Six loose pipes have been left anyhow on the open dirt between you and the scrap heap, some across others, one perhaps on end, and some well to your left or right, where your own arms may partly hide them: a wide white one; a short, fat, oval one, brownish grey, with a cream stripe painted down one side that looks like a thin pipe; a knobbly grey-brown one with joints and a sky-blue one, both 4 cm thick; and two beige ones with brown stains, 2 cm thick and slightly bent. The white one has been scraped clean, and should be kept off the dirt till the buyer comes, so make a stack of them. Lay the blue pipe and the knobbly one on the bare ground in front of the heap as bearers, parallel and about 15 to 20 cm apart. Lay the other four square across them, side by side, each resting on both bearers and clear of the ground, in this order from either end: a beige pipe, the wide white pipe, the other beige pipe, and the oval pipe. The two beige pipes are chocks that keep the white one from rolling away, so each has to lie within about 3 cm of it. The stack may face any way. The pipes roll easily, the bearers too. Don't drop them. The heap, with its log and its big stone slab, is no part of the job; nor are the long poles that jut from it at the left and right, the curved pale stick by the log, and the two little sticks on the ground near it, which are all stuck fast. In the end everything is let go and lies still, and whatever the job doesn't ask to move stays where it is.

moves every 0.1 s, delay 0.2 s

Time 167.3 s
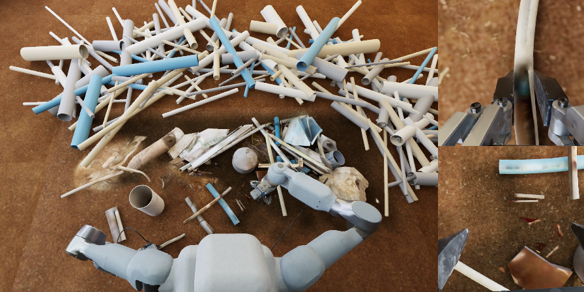C566 R553818315478596484439500579100e637721274 L416887250542586530555502417019e376734252

L500500499500500500482
L500491500
L500483500
L503472502
L507464502
L513459506
L519458508
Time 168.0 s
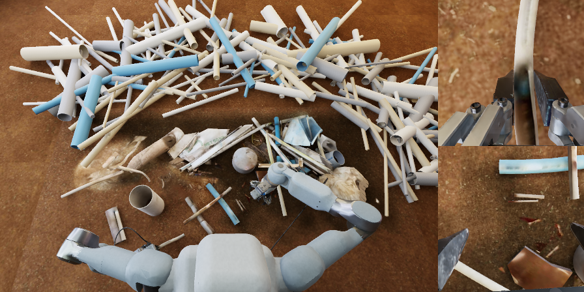C566 R553818315478596484439500579100e637721274 L416876250541586529555502416019e373724246

L522460510
L522464511
L515479510
L508492507
L501499502
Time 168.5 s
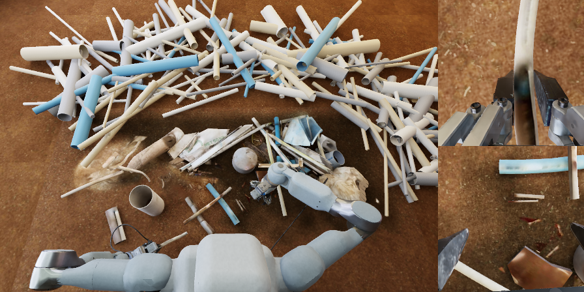C566 R553818315478596484439500579100e637721274 L423860252541586529555502417019e369708232

hold
hold
L503501508e500502504
L513505525502499501490e501510515
L530510546504497502490e503521531
L550511560505496501490e508532543
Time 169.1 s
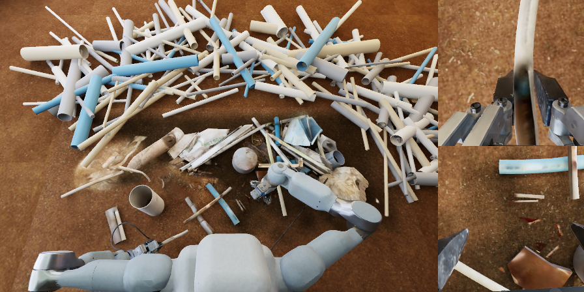C566 R553818315478596484439500579100e637721274 L424860256541586530556503417019e369709233

L570511563505496500490e514540551
L587508557503496499490e522547554
L602502545501496497490e530551553
L610495529499497497490e537552549
L611488512497499497490e541551543
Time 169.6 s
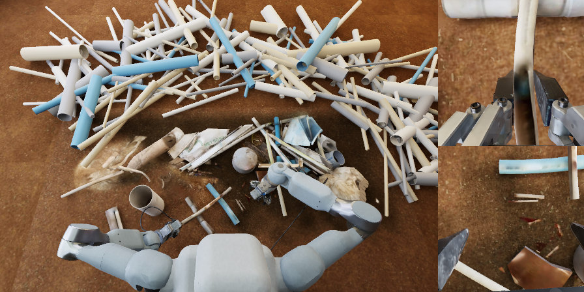C566 R553818315478596484439500579100e637721274 L454866286534585539563510423019e376727255

L605482499496501496490e543545534
L589480491496502496490e539538525
L568481488497502497490e532529517
L541487490498501498490e520517509
L517494495e508507503
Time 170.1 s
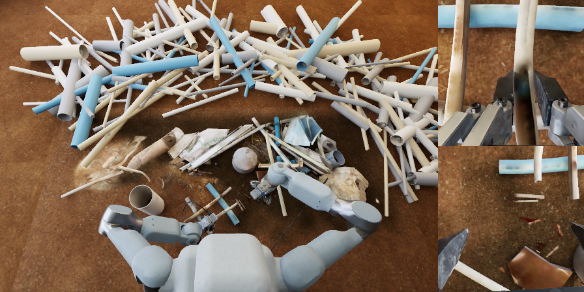C566 R553818315478596484439500579100e637721274 L502860290537586535564504423019e394749274

L503499498
hold
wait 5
L501514500
L502528499
L498537499
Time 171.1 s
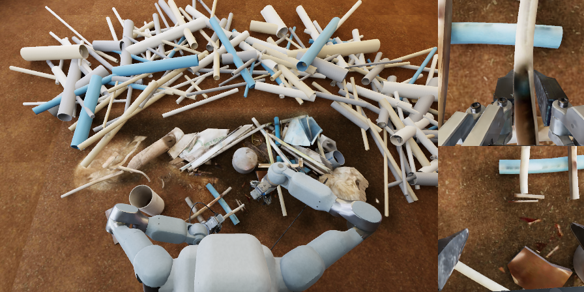C566 R553818315478596484439500579100e637721274 L510858288539586534564502423019e400754276

L497539499
L497524500
L497514500
L499512501
L499513500
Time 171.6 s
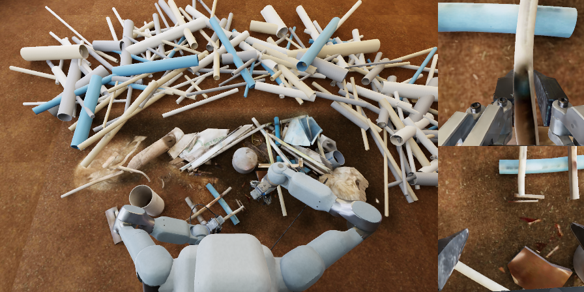C566 R553818315478596484439500579100e637721274 L510872288538586534564502423019e404759276

L499512500
L499507500500501500514
L499503500500501500513
L499501501500500500510
hold
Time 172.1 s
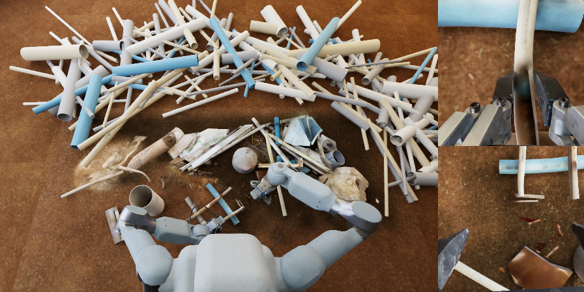C566 R553818315478596484439500579100e637721274 L510876288539586533563501423027e405761276

hold
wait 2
L497488498
L494476496
L495460494500501500540
L496450493500501499540
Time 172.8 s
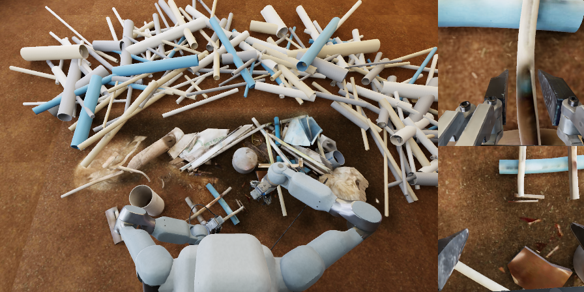C566 R553818315478596484439500579100e637721274 L509873288538586534563502423029e403759276

L494445494500500498540
L490446495500500499540
L479452497500500499530
L470458497500500499517
L462463497500500500505
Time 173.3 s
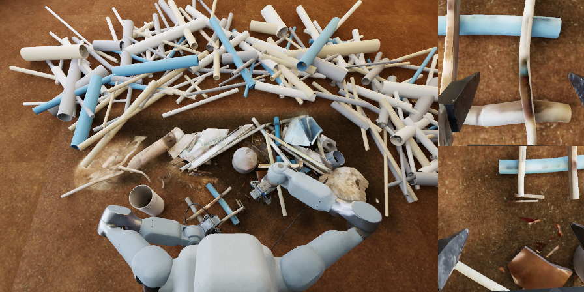C566 R553818315478596484439500579100e637721274 L503850286538586533563502422090e391746272

L463463496
L462463497
L462463496
L464465497
L465467498
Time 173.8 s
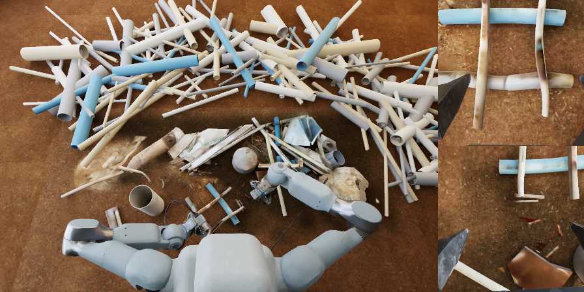C566 R553818315478596484439500579100e637721274 L483831284539586533563502422100e375724255

L480480500
L495493502
L502498501
hold
hold
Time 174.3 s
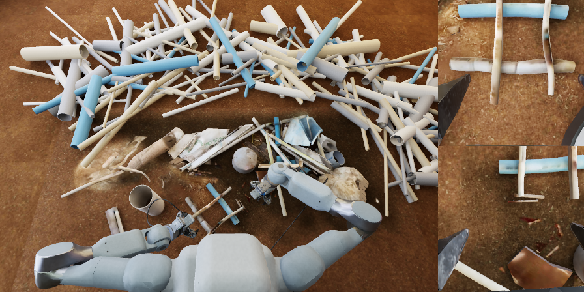C566 R553818315478596484439500579100e637721274 L472821283539586533563502423100e369710235

L499502500499499500500e500500500
L494512496495496498500e500500500
L485525491491491497500e500500500
L474537489488485496500e500501500
L465545486485480495500e500501500
L453551487485476496500e500501500
L441554490486473498500e500502500
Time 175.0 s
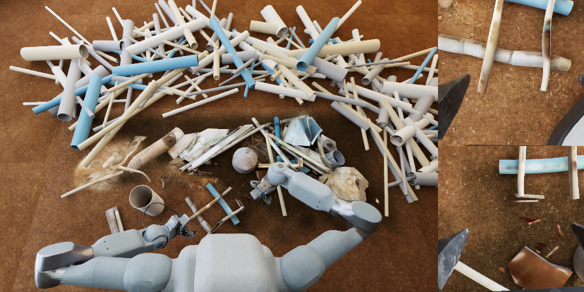C566 R553818315478596484439500579100e637721274 L466831280540587528575486435100e369710235

L427556490488470500500e500502500
L412554493492468502500e500502500
L398551492495467505500e500502499
L386544492498468509500e500502499
L379535489501471512500e500502500
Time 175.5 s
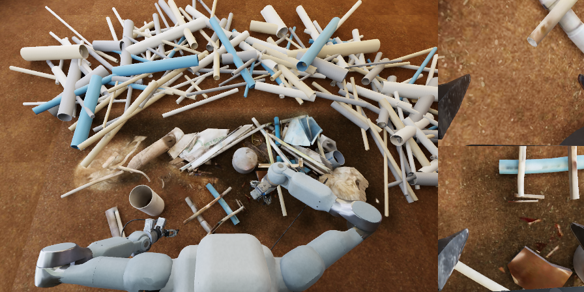C566 R553818315478596484439500579100e637721274 L428858277526591531596474494100e369711235

L377523488504474514500e500502500
L380513486505478515500e500502500
L392503486505483515500e500502499
L408496487505487514500e500502499
L432493489504491511500e500501500
